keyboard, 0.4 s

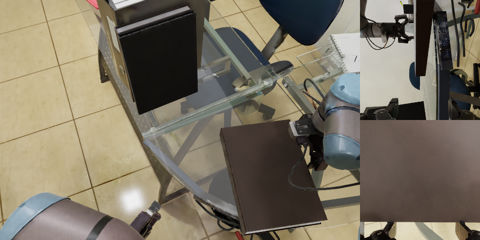R 355 837 395, 0 100 0, -14 0 99, 87. L -64 826 228, 61 8 79, -8 100 -4, 75. Camera 871, -1 86 52, 100 1 0

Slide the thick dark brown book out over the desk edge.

R> a20 w3 q2
